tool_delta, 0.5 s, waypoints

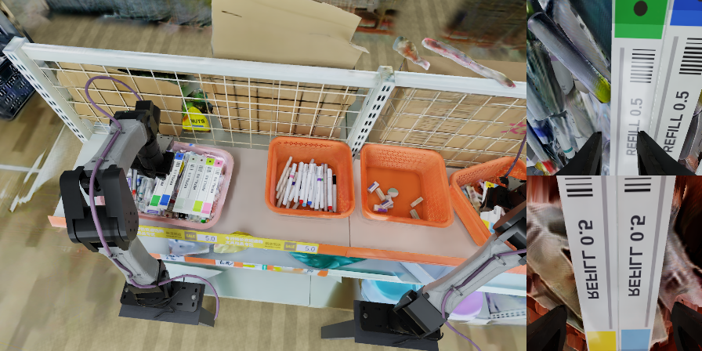R 709 871 340, -1 100 -1, 91 0 -41, 67. L -284 801 420, -7 100 -1, 99 6 -12, 23. Camera 909, 2 88 47, 100 -2 0

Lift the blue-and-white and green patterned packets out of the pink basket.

R500500500500500500501 L498513486493501503499
